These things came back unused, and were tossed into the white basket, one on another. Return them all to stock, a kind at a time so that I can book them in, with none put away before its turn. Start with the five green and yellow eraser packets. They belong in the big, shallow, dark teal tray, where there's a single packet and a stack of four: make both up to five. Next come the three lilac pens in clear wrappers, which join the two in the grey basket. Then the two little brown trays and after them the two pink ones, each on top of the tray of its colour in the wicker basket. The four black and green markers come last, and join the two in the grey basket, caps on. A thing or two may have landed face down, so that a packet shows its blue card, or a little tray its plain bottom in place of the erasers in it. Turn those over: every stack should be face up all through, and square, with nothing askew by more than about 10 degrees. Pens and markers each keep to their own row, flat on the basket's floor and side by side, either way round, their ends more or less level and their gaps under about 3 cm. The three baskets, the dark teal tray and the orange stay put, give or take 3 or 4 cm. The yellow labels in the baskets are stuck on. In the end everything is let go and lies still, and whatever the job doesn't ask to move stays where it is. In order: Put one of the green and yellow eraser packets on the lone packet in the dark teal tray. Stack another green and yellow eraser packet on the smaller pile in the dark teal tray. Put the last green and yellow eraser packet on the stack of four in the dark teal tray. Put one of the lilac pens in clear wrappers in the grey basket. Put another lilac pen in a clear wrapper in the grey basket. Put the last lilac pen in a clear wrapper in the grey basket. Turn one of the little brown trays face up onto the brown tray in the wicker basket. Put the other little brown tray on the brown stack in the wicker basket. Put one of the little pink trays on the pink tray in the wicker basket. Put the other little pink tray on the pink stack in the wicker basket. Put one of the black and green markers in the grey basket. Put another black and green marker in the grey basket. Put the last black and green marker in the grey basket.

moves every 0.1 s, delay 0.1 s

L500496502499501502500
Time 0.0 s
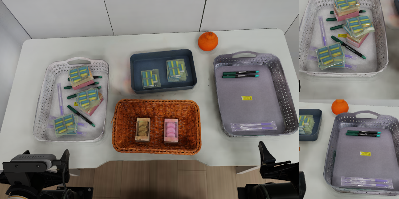C566 R573648285495548587600499506100 L422652282498557582600501501100

L501493504497503503500
L502484511494507508500
L503476518491510511500
L504472526489513513488
L505472532488514513488
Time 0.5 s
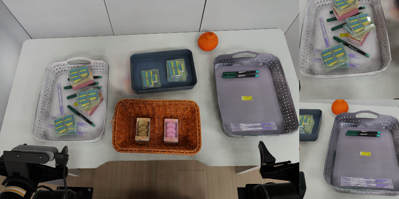C566 R573648285495548587600499506100 L422647285499563578599511493097

L504476537488514512494
L504480540489515511500
L503486531492511507500
L503490532492512506500
L503493536491512506500
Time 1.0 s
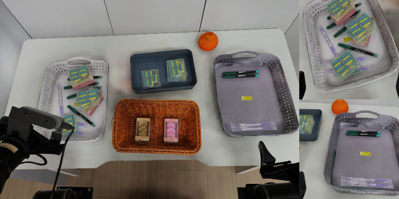C566 R573648285495548587600499506100 L423639299501574567593525472089

L502494535492511505500
L501498537492511505500
L501501539492512505500
L501503540492512505500
L500506540492512504500
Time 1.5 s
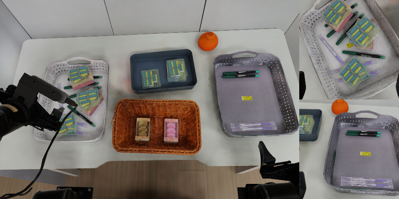C566 R573648285495548587600499506100 L423638314504582557584528454089

L499509541492513504500
L499512542492513503500
L498515541493513503500
L498518540493512502500
L498520539493512502500
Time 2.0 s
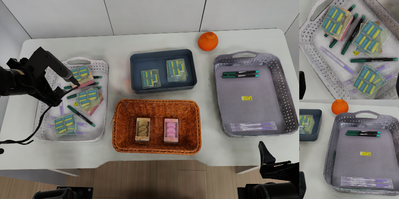C566 R573648285495548587600499506100 L422643330507588547574527438089

L499514526495508501500
L498516525496508500500
L498519527495509500500
L497524533494511500500
L499518523496507500500
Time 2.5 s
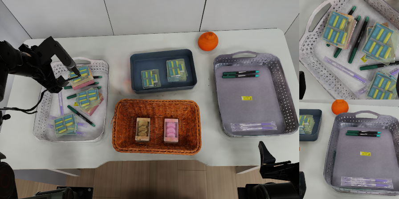C566 R573648285495548587600499506100 L420650343510592539563524427089

L499520521496507500500
L498523523496508499500
L496529529495510499500
L498522520496507499500
L498523518496507499500
